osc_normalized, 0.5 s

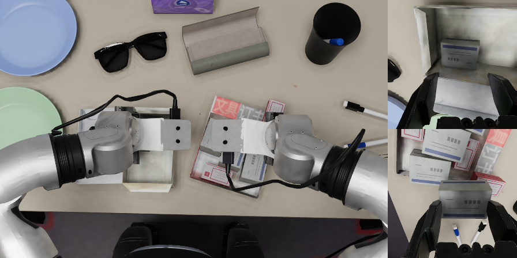R 278 -133 109, 22 -1 -98, 98 0 22, 48. L 285 101 73, 20 1 -98, -98 -2 -20, 57. Camera 94 -10 905, 24 1 -97, 3 -100 0

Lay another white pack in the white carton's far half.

[0.021, 0.473, -0.041, 0.003, 0.003, 0.011, 0.10, -0.021, 0.401, 0.022, 0.010, 0.125, -0.183, -0.39]
